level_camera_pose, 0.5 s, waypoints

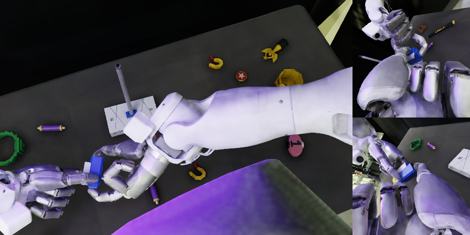R -168 646 145, -95 30 13, 10 -11 99, 54, tips -35 -64 204, -33 -129 202, -14 -76 99, 6 -79 90, 22 -88 79. L -171 656 126, 97 23 -7, -22 97 14, 41, tips -48 72 198, -44 122 198, -18 73 100, 1 74 93, 22 80 85. Camera 789, 0 93 38, 100 0 0
R458661286405530513510489599054t500500500i500500500m500500500r500500500l500500500 L457664281597523493478597514041t500500500i500500500m500500500r500500500l500500500

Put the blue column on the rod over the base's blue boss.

R458661286405530513510489599074t497509501i497493500 L457664281597523493478597514000
